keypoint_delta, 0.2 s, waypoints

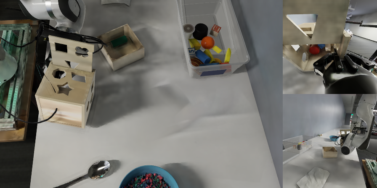R -300 763 397, -17 14 -97, -98 -14 15, 11. Camera 842, 0 89 45, 100 0 0

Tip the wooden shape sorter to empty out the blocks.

R510498506501479499522485494
